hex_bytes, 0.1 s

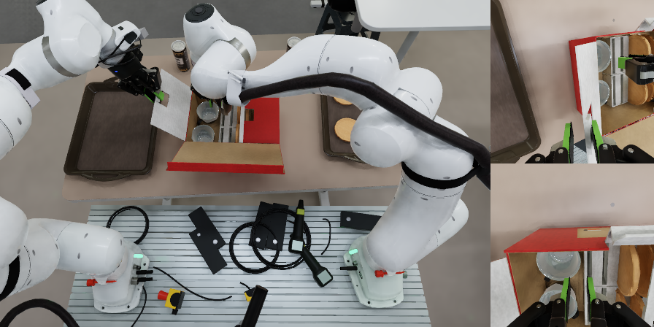R -108 831 601, 0 100 0, 100 0 -5, 25. L -271 739 558, 39 92 -8, 92 -39 -3, 25. Camera 959, -1 91 42, 100 1 0

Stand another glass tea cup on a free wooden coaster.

7FD806835800800800B96800800800800800800B64
